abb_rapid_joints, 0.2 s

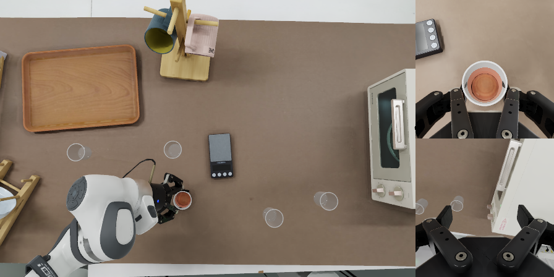R joints -3 -5 0 -93 -3 83 -15, 502 -452 373, -8 -5 -100, 22 -98 3, 87. L joints -39 -3 -6 -147 -63 144 117, 324 57 35, -14 -56 -82, -97 24 1, 50. Camera 434 -16 865, 9 0 -100, 0 -100 0
T_ROB_R: MoveAbsJ [-3.5,-5.2,0.2,-92.5,-3.4,83.1,-14.7], vmax, fine, tool0;
T_ROB_R: g_MoveTo 87.3;
T_ROB_L: MoveAbsJ [-39.1,-2.6,-6.4,-146.9,-63.2,143.7,116.7], vmax, fine, tool0;
T_ROB_L: g_MoveTo 50.3;

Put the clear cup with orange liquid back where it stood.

T_ROB_L: MoveAbsJ [-39.3,-1.3,-6.6,-146.6,-64.4,145.0,117.8], vmax, fine, tool0;
T_ROB_L: g_MoveTo 54.8;
